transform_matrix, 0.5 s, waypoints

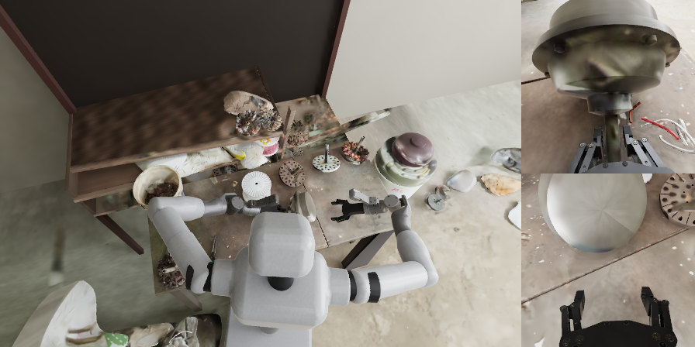R 405 -257 49, 7 85 -52, 100 -8 0, 71. L 386 -30 28, 13 -87 -48, -99 -15 -1, 26. Camera -192 46 1324, 52 3 -85, 7 -100 1
right matrix: 0.039 0.997 0.068 0.405 0.520 -0.078 0.850 -0.257 0.853 0.003 -0.522 0.049; gripper: 0.071
left matrix: 0.064 -0.989 0.135 0.386 -0.473 -0.149 -0.868 -0.030 0.879 -0.008 -0.477 0.028; gripper: 0.026

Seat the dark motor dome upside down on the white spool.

right matrix: -0.019 0.999 -0.045 0.409 0.460 0.049 0.886 -0.222 0.888 -0.004 -0.461 0.036; gripper: 0.072
left matrix: 0.092 -0.989 0.117 0.387 -0.648 -0.149 -0.747 -0.033 0.756 -0.007 -0.655 0.030
